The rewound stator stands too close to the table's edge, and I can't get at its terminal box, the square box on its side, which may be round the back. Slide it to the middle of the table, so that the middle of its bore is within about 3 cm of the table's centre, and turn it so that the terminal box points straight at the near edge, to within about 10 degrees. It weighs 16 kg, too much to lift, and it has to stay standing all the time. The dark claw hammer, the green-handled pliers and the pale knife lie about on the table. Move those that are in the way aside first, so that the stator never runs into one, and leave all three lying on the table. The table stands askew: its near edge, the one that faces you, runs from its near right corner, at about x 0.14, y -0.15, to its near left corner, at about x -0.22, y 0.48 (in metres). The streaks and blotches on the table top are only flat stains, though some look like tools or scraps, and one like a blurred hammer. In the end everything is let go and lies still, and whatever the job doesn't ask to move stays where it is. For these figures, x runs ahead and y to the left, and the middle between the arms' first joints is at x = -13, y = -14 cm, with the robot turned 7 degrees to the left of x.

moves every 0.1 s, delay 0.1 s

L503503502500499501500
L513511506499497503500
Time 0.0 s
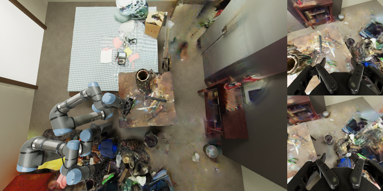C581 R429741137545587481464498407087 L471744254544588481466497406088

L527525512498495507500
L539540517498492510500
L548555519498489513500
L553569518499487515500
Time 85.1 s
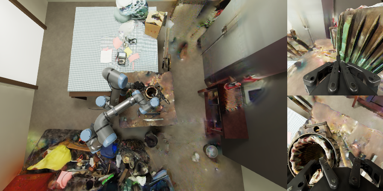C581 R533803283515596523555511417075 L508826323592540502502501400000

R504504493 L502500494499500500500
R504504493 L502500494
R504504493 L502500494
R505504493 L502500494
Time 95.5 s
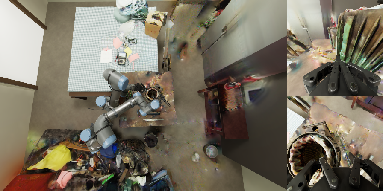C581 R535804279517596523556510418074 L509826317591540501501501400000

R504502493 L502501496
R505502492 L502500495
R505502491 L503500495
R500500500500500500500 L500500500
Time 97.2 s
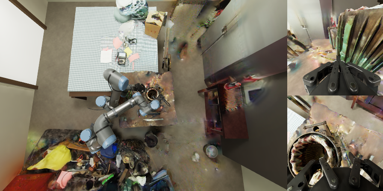C581 R535804279517596524556510418074 L510826317591541501500501400000

R503503495 L501500498
R502503496 L500500497
R503503494 L501500496
R504503493 L502500495
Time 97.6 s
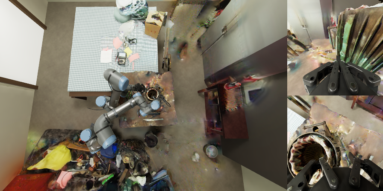C581 R535804278517596524556511418075 L510826316591541501501501400000

R504503492 L503500495
R500500500 L500500500
L500500500500500500500
R496500505 L497500505
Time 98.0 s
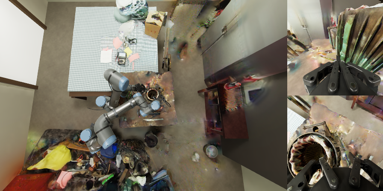C581 R536804278517596524556510418074 L510826316591541501501501400000

R497501505 L497500504
R498501503 L498500503
R500500500
hold
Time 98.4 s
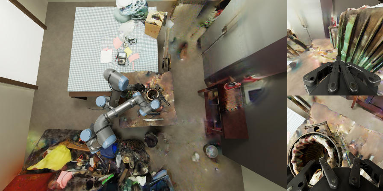C581 R535804279517596523556510418074 L509826317591541502501501400001

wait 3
R502501498 L501500498500501500500
R504503495 L503500496499502500500
R504503494 L503500496
R503504494 L502499497
R502503496 L500499498
R502503495 L500499498
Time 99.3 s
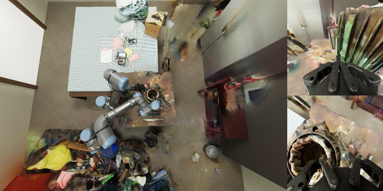C581 R536804278517596524556510418074 L510827316591541500500500400000

R503503494 L501499497
R504503493 L502499496
R505503492 L502499495
R505502491 L502499494
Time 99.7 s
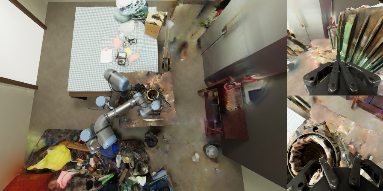C581 R536804277517596524556511418075 L510827316591541500500500400000

R504503492 L502499495
R504503492500500499500 L503499495
R504503492 L503500495
R504503492 L503500495
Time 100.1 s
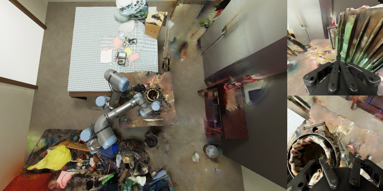C581 R537804276517595525557511418075 L511826315591541500500500400000

R504502492 L502500495
R504502492 L502500495500502500500
R504503492 L502500495
R504503492 L503500495
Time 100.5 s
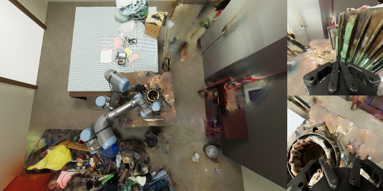C581 R538804275518595525557511418075 L512826314591541500500500400000

R504503492 L503499494
R504503492 L503499495
R504503493 L502499495
R504503493 L503499495
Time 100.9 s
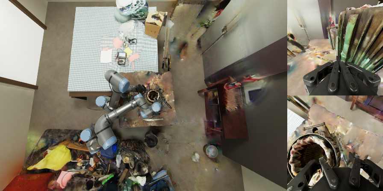C581 R538804274518595525557511418075 L512827313591541500499500400000

R504503493500501499500 L503499494
R504503493 L503499494500502500500
R504503493 L502500494
R504502493 L502500494
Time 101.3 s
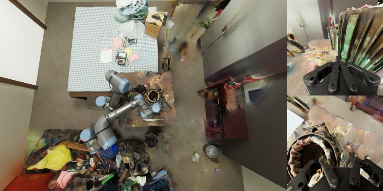C581 R539804273519595525556511418075 L513826312591541499499501400000

R504502492 L503499494
R504502493 L503500494
R504502493 L503500494
R504502493 L502500495
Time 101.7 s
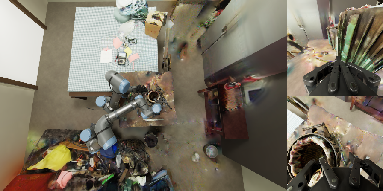C581 R540804272519595525556511418075 L514826311591541499498501400000

R504502493 L502500494499501501500
R504503494 L502500495
R504503493 L503499494
R504503493 L503499494
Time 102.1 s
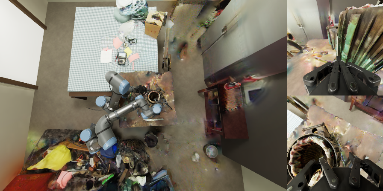C581 R541804271519595525556511418075 L514827310591542498498500400000

R504503494 L502499495
R503503495 L502499495
R500502501 L499499501
R496502506 L497499505
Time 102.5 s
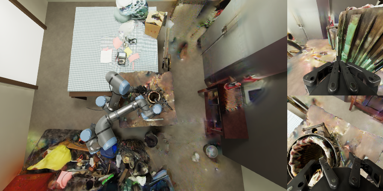C581 R541804271519595525556511418075 L515827309591542498498500400000

R495502509 L495499508
R494495505 L496497508
R497487499 L496494507
R496484496 L496493506
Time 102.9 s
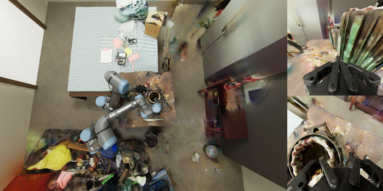C581 R540803273519595525556510418074 L514826311591542498497500400000

R497485496 L496492505
R497484496 L497491504500500502500
R497484495 L497489504
R497484495 L497489504500499503500
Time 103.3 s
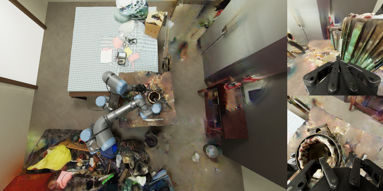C581 R538798271519595525556510418074 L513823313590543497497500400001

R497484495 L497490504499498502500
R498489497 L499494503
R498489497 L499493502499499502500
R498488497 L499492502499499503500
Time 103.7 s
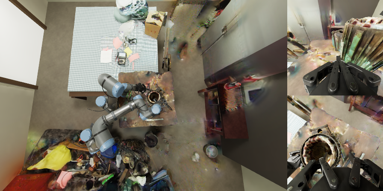C581 R537793270519595525556510418074 L512820314589545499499499400000

R497483496 L498487502500499503500
R497483496 L498489502500498503500
R496483495 L498488502500498503500
R497483495 L498488502499498504500
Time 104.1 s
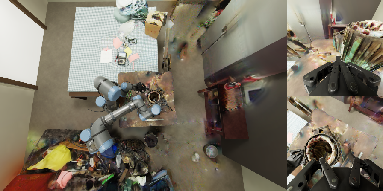C581 R536788269519595525556510418074 L511816315587549500501499400000

R498489497 L499492502
R498491495501499498513 L499492501499499503500
R497492491502497498513 L499492501499498503500
R496488488502496497512 L499488501499498504500
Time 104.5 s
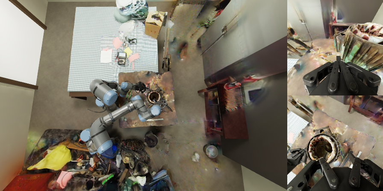C581 R536784267520595525557510418081 L511813316585552501503497400001

R496489488502497498500 L499488502499498504500
R495489489501497497500 L499488502499498505500
R496489488502497498500 L499488502499498505500
R496488488501496498500 L499488501499498505500
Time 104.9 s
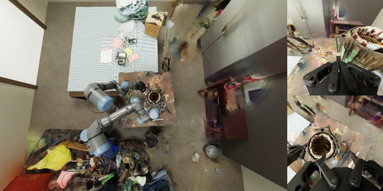C581 R534780263522593528560510421087 L510809316582557502506496400001

R498492492 L500492501500498503500
R496494492501498498500 L500492500500498503500
R496494490501498498500 L500493500499498503500
R495492486502497498500 L499489501499498504500
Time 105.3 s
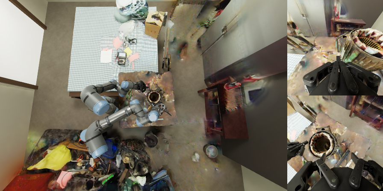C581 R533777259523593530563510423087 L510806316579561504508496400001

R496491486501497498500 L499490501499498505500
R495492486502497498500 L499489501499498505500
R495491487501497498500 L500489500499497505500
R495492487501497498500 L500489501499497504500
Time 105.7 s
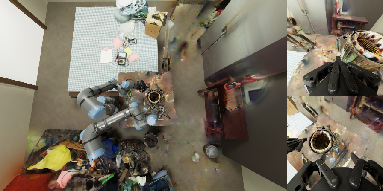C581 R531774254524591533566509426087 L510802317575566505511495401001

R495492487501497498500 L500490500499498504500
R496495490 L499493501499499503500
R497494491501498499500 L499493500499499503526
R496493490501498498500 L500492500499498504526
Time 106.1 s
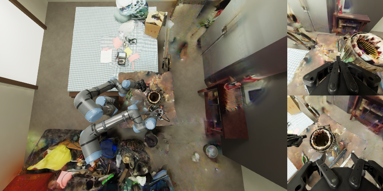C581 R529772250525590535569509428087 L510799317572570506514494401001

R495491486502497498500 L500490499499497505526
R495492486502497498500 L500490500499497505512
R496492486501497498500 L500490500499497505500
R495492487501497498500 L500490500499498505500
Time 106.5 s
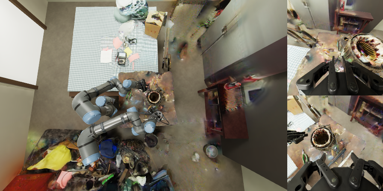C581 R528769246526589537571508430087 L510796317567574508518494402027

R495491487501497498500 L500490499499498505500
R495492487502497498500 L499491500499498505500
R497495491 L500493500499498503500
R497495491501498499500 L500494499499498503535
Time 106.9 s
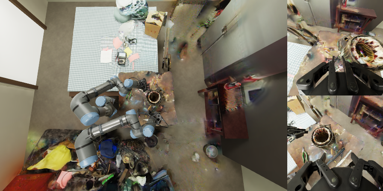C581 R526766241527588539574508433087 L510793317562578508521494402027

R496493490501498498500 L501493498499498503535
R495491486501497498500 L501491498499498505535
R495491487501497498500 L500490499499498505522
R495491487501497498500 L500490499499498505508
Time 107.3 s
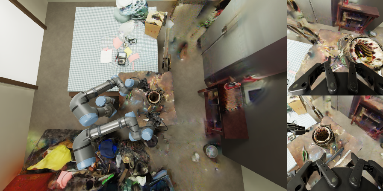C581 R525763237528587541576507435087 L510791316558581509524494403058

R495491487501498498500 L500491499499497505500
R495491487501498498500 L501491498499497505500
R495491487501497498500 L501491498499497505500
R496495491 L500494499499499503500
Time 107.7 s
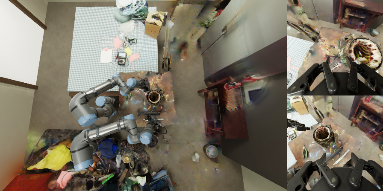C581 R523760233529585543578505437087 L510787316552585510527494404062

R497494491501498499500 L500495499499499503522
R497493491501498499500 L500494499499498504522
R495490488502497498500 L501491498499497505521
R495490488502497498500 L501492498499497505509
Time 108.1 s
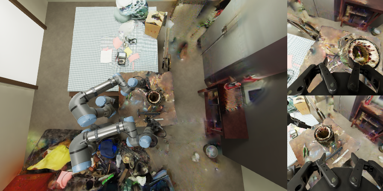C581 R522757229529584545580505440087 L510785315548587510530494405079

R495490488501497498500 L501493497499498505500
R496489488501497498500 L501493498499498505500
R496489489501497498500 L501493498499498505500
R496489489502497498500 L501493498499498505500
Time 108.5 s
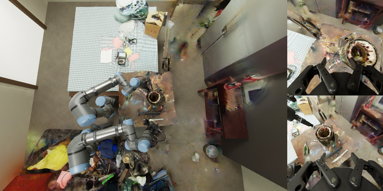C581 R520754225530583548582504443087 L511782315542590510533495406084

R497493492 L501495498499498503500
R497492492501498499500 L501495498499498504500
R496491492501498498500 L501494497499497504500
R496487490501497498500 L502492497498497506500
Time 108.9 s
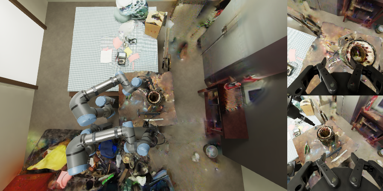C581 R519751222530581550584503445087 L511780314537592510536496407084

R496487490501497497500 L501492497498497506500
R497488489501496498500 L502492497498498506500
R496488489502496498500 L501492496499498506500
R496487490502496498500 L502492496499497506500
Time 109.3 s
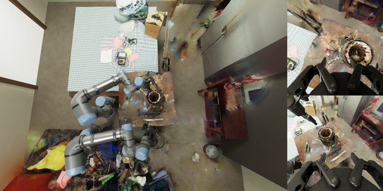C581 R518746218530580552586501449087 L512776313530595509539497408084

R497492494 L501495498499498504500
R499495497 L501498499
hold
hold
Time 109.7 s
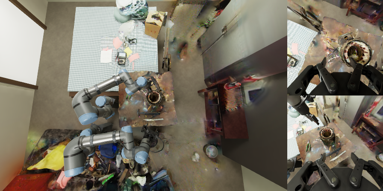C581 R517743216530578554587500451087 L512775312526596509541498409084

hold
hold
L503501501500499501500
L511503503499496504500
L522506504499492508500
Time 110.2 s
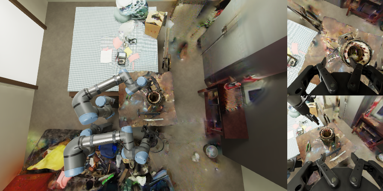C581 R517743216530578554587500451087 L513775312525596509542498409084

L534510504499489512500
L543516502500487515500
L549523500501485517500
L551529496504485518500
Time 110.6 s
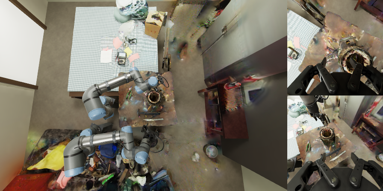C581 R517743216530578554587500451087 L525779314508599511554505416084

L551534492506485517500
L548536488508487516500
L542537485509488514500
L535534485509491512500
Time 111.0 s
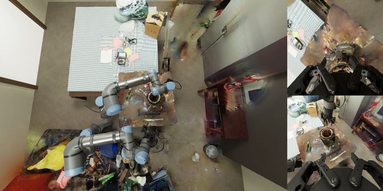C581 R517743216530578554587500451087 L544791311484597518566524429084

L525528486508493509500
L515518491505496506500
L506509495503498503500
L502503498
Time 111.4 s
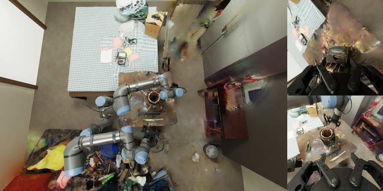C581 R517743216530578554587500451087 L552800306473593525568537437084

hold
hold
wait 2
L499506500
L498512501
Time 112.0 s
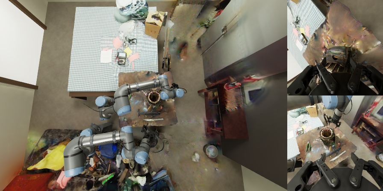C581 R517743216530578554587500451087 L552800306472593525568538438084

L498513501500499500500
L499512502
L498513503500498500500
L498513502
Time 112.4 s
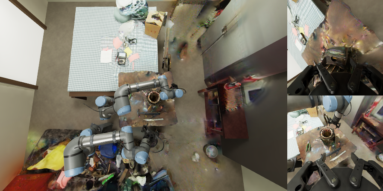C581 R517743216530578554587500451087 L552805306472593525569538438084

L496508502
L494505502
L493502503
L495498503
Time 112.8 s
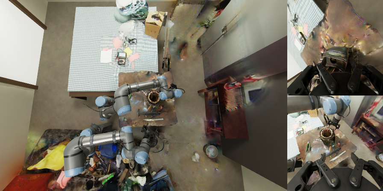C581 R517743216530578554587500451087 L550808307471592525569538439084

L496497504
L496498504
L498498504
L499498504
